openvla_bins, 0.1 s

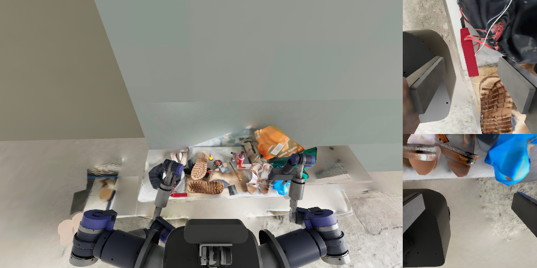R 509 334 1203, 0 64 77, 100 1 -1, 90. L -196 365 1233, 0 63 77, 16 -76 63, 52. Camera 1339, 1 -65 -76

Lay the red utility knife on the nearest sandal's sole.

128 128 128 128 128 128 254 135 133 135 128 125 125 143
